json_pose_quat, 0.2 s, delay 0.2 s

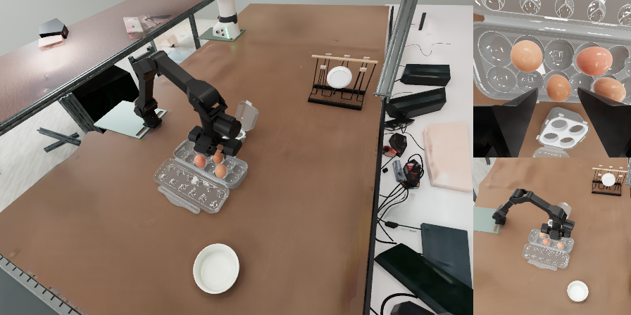R 399 -93 51, -4 1 -100, -100 6 4, 64. Camera 752 -531 651, -35 56 -75, 90 42 -11
{"arm": {"position": [0.399, -0.093, 0.051], "rotation": [0.011, 0.685, -0.728, -0.019], "gripper": 0.064}}

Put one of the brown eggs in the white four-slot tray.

{"arm": {"position": [0.398, -0.093, 0.038], "gripper": 0.053}}
